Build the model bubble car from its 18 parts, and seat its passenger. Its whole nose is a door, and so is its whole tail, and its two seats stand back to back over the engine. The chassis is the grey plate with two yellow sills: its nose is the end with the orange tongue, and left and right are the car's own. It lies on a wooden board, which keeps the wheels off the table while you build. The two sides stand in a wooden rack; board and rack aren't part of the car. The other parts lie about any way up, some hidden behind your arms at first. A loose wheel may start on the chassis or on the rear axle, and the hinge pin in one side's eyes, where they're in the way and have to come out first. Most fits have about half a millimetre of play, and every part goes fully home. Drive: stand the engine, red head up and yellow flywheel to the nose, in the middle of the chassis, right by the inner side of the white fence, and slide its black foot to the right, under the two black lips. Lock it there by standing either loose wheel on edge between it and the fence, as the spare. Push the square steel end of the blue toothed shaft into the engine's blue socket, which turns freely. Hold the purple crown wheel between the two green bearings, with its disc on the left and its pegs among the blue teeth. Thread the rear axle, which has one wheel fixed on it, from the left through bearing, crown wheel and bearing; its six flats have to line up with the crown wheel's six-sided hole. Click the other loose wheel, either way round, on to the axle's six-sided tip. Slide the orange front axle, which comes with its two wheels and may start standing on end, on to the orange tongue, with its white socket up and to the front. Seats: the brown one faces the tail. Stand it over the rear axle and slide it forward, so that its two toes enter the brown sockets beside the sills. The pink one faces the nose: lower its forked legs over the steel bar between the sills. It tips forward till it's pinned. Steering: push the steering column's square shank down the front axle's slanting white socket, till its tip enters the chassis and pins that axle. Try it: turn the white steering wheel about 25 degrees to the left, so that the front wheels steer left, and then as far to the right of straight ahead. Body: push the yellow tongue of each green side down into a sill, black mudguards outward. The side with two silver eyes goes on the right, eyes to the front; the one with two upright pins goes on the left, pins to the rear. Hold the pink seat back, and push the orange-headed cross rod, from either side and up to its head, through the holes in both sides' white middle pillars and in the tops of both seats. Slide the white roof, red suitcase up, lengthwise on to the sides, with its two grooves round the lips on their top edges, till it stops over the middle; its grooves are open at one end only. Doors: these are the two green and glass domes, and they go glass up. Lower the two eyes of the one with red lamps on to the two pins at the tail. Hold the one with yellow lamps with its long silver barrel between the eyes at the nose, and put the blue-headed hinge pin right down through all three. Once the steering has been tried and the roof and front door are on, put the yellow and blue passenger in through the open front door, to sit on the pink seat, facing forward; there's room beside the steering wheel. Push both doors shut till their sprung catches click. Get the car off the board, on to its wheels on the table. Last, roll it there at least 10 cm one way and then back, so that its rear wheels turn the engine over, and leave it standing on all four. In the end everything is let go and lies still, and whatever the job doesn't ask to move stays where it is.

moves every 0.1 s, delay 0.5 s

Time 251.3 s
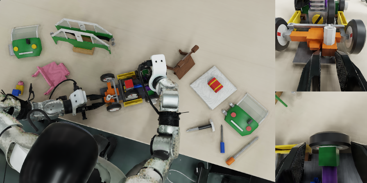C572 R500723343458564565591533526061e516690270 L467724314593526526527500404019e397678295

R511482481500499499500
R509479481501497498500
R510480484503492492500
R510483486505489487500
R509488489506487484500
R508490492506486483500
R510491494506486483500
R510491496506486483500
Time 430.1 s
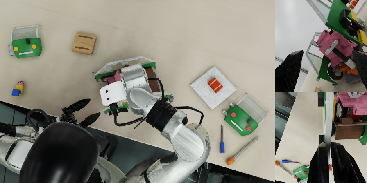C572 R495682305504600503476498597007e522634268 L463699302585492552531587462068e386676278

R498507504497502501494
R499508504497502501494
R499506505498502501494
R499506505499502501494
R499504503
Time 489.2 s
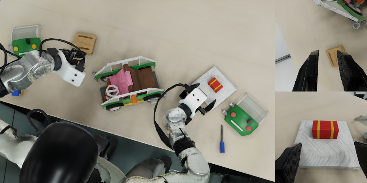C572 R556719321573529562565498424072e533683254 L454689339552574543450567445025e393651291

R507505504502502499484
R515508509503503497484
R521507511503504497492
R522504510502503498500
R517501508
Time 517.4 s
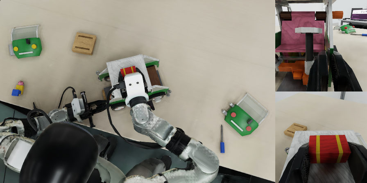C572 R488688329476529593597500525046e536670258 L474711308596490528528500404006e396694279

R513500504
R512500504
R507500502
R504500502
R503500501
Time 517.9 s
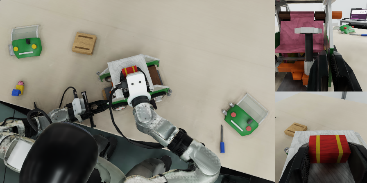C572 R490688329474529592596501527046e537669257 L475711308596489527527500404006e396694279

R503500501
R503500501
R503500501
R503500501
R503500501
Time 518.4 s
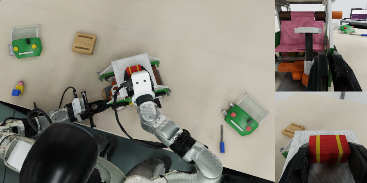C572 R492688330474529592596502527046e537669256 L474711308596489527527500404006e396694279

R503500501
R502500501
R502500501
R502500501
R502500501
R502500501
R502501501
R504500501
R506500502
R506500502
R505501502
R505501501
R505501501
R505501501
R505501501
R505501501
R505501501
R505501501
R505501501
R505501501
R505501501
R505500501
R503501501
R501501500499501500490
R502501500499501500514
R502501500499501500507
hold
R498500500
R498499500
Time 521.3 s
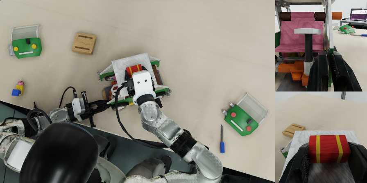C572 R492688330473529592596503527046e537669256 L474710308596489527527500404006e396694280

hold
hold
hold
hold
hold
R500498493500498500500
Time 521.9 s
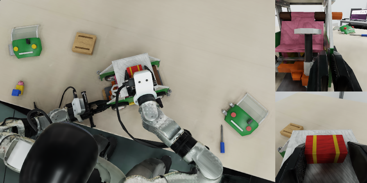C572 R493689330475530592597502526054e537668255 L474710308596489527527500404006e396694280

R501497488
R501497485
R500497490 L500501502
R500496492500498501500 L500501502
R500495492 L500501502
R500495491 L500501502
R500496491
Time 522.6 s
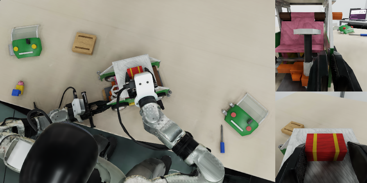C572 R494689328474531592596502527054e538667254 L474710308596489526526501404006e396694279

R500496491500498501500
R499496493
R498496496
R491497497500497502500
R492497497501497502500
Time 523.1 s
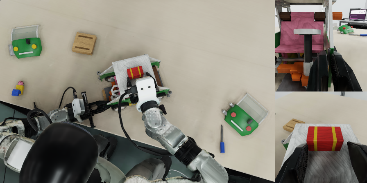C572 R495688324473532591596502528053e539665250 L474710308596489526526501404006e396694279

R492497497501497502500
R492496498501497502500
R494496499501497502500
R496498499
R497498500
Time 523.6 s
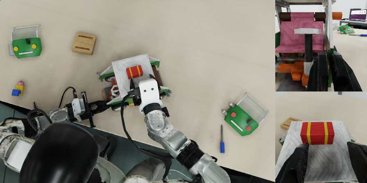C572 R497688323475533591597501526053e540664248 L474710308596489526527500404006e396694279

hold
hold
hold
R500494497507497502500
R501488494513494505500
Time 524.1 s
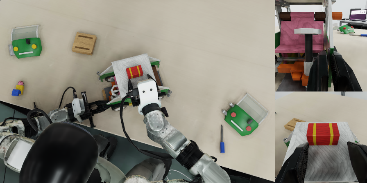C572 R495687322472532591596503528053e540664247 L474710308596489526527500404006e396694279

R502484489519491506485
R501481487521490507485
R503486483521490506473
R503490480520491506479
R504502475517492504477
R504513472514493504486
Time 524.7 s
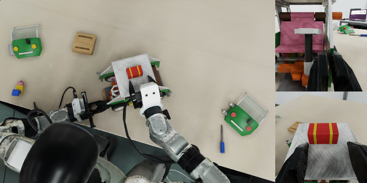C572 R496686321467524592595505532050e540665244 L474710308596489527527500404006e396694279

R503522475509495502489
R502524481505497500500
R501523486
R500521489
R500515492
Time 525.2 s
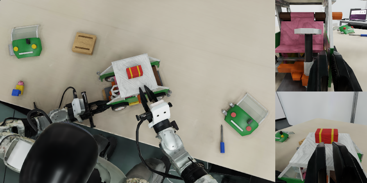C572 R498684313456495590590505544007e540669235 L474710308596489527527500404006e396694279

R499514494
R499514495
R498515495
R499514495
R498513495
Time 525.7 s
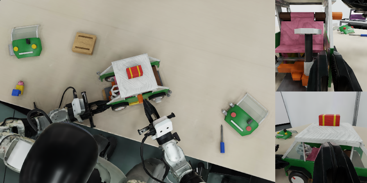C572 R500692306454488588588502547000e538676232 L474710308596489527527500404006e396694279

R498513495e496508494
R498513495e496509494
R499509497
R499506498
R499505497
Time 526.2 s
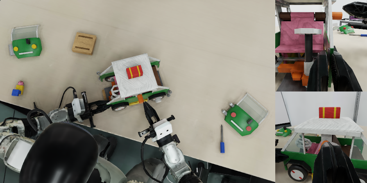C572 R500696306454488588588502547000e537679232 L474710308596489527527500404006e396694279

R498504497
R498504497
R498504497
R498503497
R498502498
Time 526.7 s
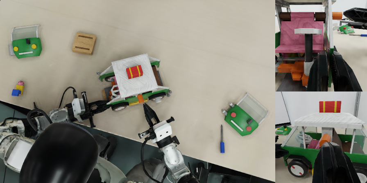C572 R500699305454488588588502547000e536681231 L474710308596489527527500404006e396694279

R499502499
hold
hold
hold
hold
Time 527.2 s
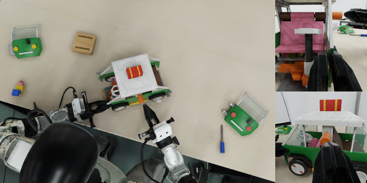C572 R500699304453488588588502547000e536682230 L474710308596489527527500404006e396694279

R499501503
R498501505
R497500507500499500500
R498500506
R498500506
R499500507
R499500507
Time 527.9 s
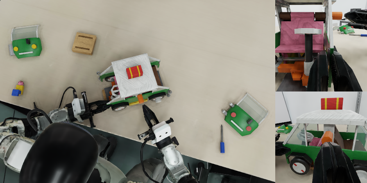C572 R499700304453489588588503548000e536682231 L474710308596489527527500404006e396694279

R500499505
R500499503
R500499503
R500499502
R500499502
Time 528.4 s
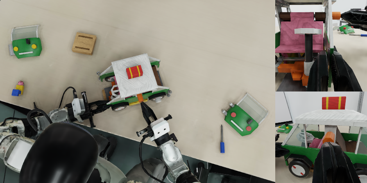C572 R498700307452489587587502549000e536683232 L474710308596489527527500404006e396694279

R500499502
R500499502
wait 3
R505500491
R510502482
R518504483500503497500
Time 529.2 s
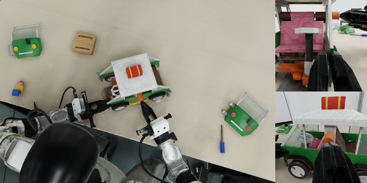C572 R498700307452489587587502549000e536683232 L474711308596489527527500404006e396694279

R523505490499505494500
R529506504497509491514
R534506514496513489505
R528506514496511491500
R530504514496511492500
R534502516495513492507
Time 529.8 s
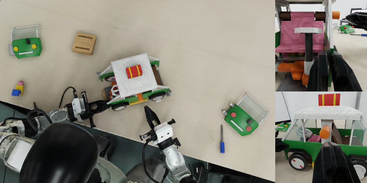C572 R502702303454491588588502547000e536681230 L474711308596489527527500404006e396694279

R533501516495512492508
R535500514495513493514
R539499514495514494511
R538498513496514494505
R539496511496514495512
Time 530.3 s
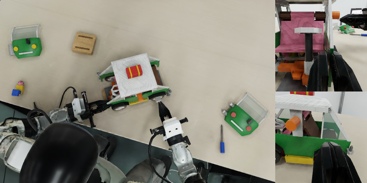C572 R514704309468502595594492532002e537678231 L474711308596489527527500404006e396694279

R542495509495516496512
R540494508496515496506
R540494506495515497512e501496499
R544494504495516497512e501495498
R540492502496515498506
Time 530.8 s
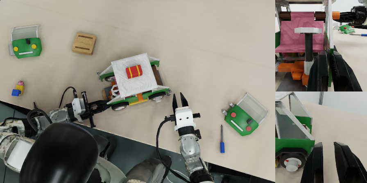C572 R528704316487511598598485515019e539674233 L474711308596489527527500404006e396694279

R541492500496515499510
R544491497496516499510
R538492497496514499506
R539493493496515500509
R541493489495517502508
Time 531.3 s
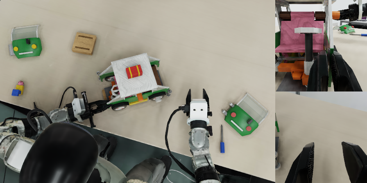C572 R544704319509520598598482495038e539672233 L474711308596489527527500404006e396694279

R535492490496515501500
R534493487496515503505
R538495483495517504505
R531494486497514502500
R529496482497514504500
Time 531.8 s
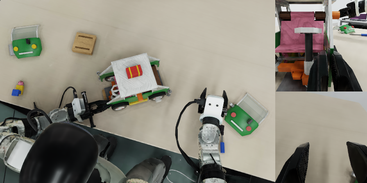C572 R559703317528528592595482476053e540669234 L474711308596489527527500404006e396694279

R531497477496516506500
R534499469494519508500
R530503466493519510500
R520500477496512506500
R515501478497511506500e499498493
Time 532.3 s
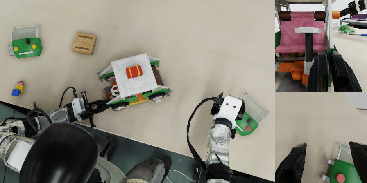C572 R571703312545538581589485458059e540665234 L474711308596489527527500404006e396694279

R513502477497511506500e498498491
R513498478498511506500
R509493489500507503500
R508495488500506502500
R507497487499505502500
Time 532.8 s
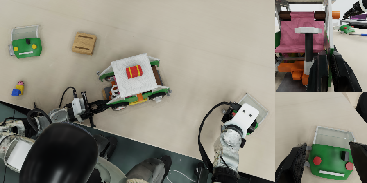C572 R581707300555554564579492439059e540661232 L474711308596489527527500404006e396694279

R506497487499505502500
R505496491500505502500e499501494
R505496493500504501500e499504495
R505492495501503500500
R507490495500503499500
